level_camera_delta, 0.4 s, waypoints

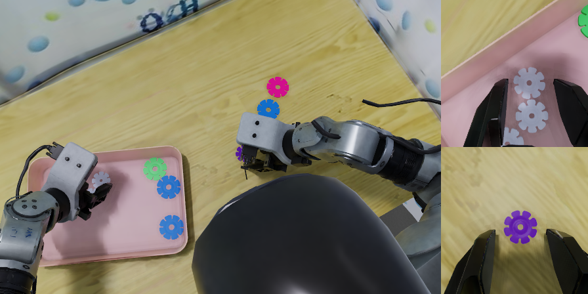R 55 691 190, -55 82 12, 25 2 97, 41. L -211 690 138, 29 82 49, 87 -1 -50, 41. Camera 713, 0 96 28, 100 0 0

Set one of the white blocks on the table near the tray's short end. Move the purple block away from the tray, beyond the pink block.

R498514500500500500499 L498512497500500500501
